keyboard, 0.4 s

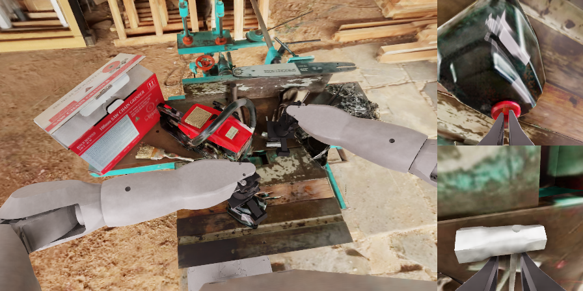R 219 775 455, -14 98 15, -99 -13 -2, 21. L 63 724 191, -1 100 0, -84 -1 -54, 5. Base. Head -8 61. Camera 788, 0 88 48, 100 0 0

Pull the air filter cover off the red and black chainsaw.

R> w7 L> x5
